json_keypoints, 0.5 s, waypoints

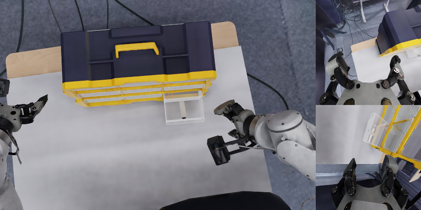R 321 -170 209, 31 39 -87, 85 29 43, 76. L 454 340 322, 77 -23 -60, -30 -95 -1, 120. Camera 222 32 1275, 15 -2 -99, -15 -99 0
{"right": {"points": [283.6, -216.4, 313.3, 279.6, -183.8, 188.2, 362.0, -156.1, 229.9]}, "left": {"points": [362.6, 367.9, 394.0, 433.5, 273.0, 321.3, 475.4, 406.8, 322.8]}}

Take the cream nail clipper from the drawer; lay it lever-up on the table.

{"right": {"points": [298.6, -160.7, 307.1, 296.7, -156.3, 180.1, 351.5, -99.9, 208.9]}}
